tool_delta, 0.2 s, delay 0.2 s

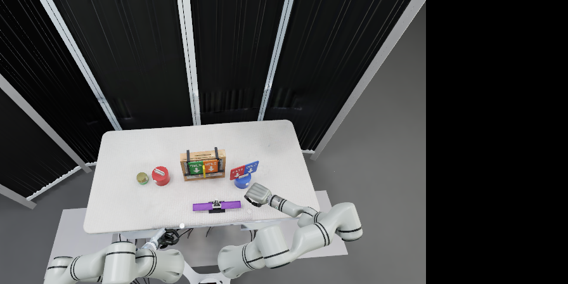R 175 1173 412, -29 91 -29, -79 -5 61, 0, tips -12 101 98, -31 107 128, -29 87 77, -41 86 60, -60 81 54. L -178 1204 252, 98 7 18, -18 60 78, 12, tips 15 97 106, 40 109 135, 36 84 80, 49 85 63, 64 81 53. Camera 1233, -1 83 55, 100 1 0

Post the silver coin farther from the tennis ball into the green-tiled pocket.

R501491536503508508500t500500500i500500500l500500500 L501501498496492493506t500500500i500499500l500500500
